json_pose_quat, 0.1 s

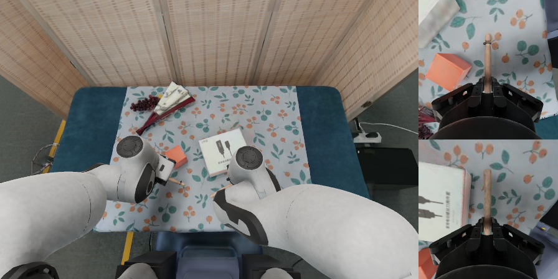R 370 -104 65, 0 0 -100, -88 -48 0, 16. L 394 207 66, 0 0 -100, -94 34 -1, 16. Camera 207 -11 879, 40 2 -92, 3 -100 -1
{"right": {"position": [0.370, -0.104, 0.065], "rotation": [0.002, 0.861, -0.509, 0.001], "gripper": 0.016}, "left": {"position": [0.394, 0.207, 0.066], "rotation": [0.001, -0.574, 0.819, -0.003], "gripper": 0.016}}

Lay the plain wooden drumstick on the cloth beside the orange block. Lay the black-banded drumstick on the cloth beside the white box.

{"right": {"position": [0.367, -0.104, 0.093], "rotation": [0.002, 0.861, -0.508, -0.002], "gripper": 0.000}, "left": {"position": [0.392, 0.208, 0.095], "rotation": [0.000, -0.574, 0.819, 0.000], "gripper": 0.000}}
